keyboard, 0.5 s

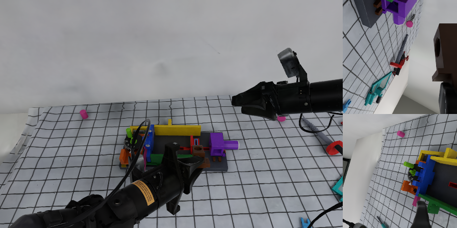R 149 338 345, -81 47 36, 57 77 28, 50. L 38 396 229, 71 34 62, 2 -88 47, 12. Camera 577, -3 72 69, 100 4 0

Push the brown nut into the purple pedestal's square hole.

R> d53 r6 s16 i12 l8 z5 L> d28 f6 s22 i2 e10 j10 x12
